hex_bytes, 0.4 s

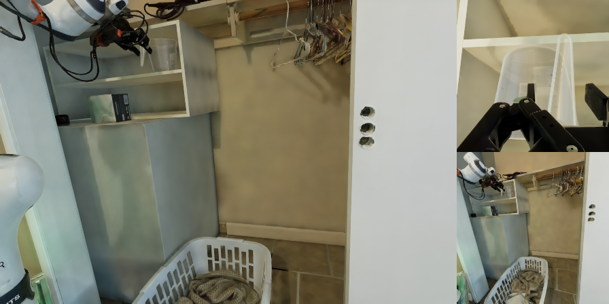R -328 -216 1004, 36 55 76, -91 0 42, 54. Camera 60, -2 22 98, 100 7 0

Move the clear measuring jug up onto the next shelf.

7FE7F872F7FB7FA803011
